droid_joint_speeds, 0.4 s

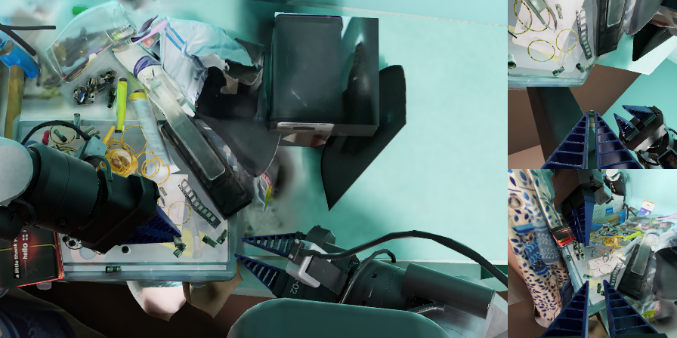R joints -3 -46 39 -135 -61 32 -121, 229 52 173, 27 91 -31, 95 -30 -6, 22. L joints 111 125 95 -123 -48 -41 -138, 240 150 175, -7 -63 -77, 56 -67 50, 10. Camera 133 30 1090, 22 2 -98, 9 -100 0

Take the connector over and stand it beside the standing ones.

[-0.17, 0.23, 0.22, 0.33, -0.43, -0.41, -0.35, 0.80, 0.07, 0.21, -0.40, 0.55, 1.43, -0.18, -0.23, 1.00]
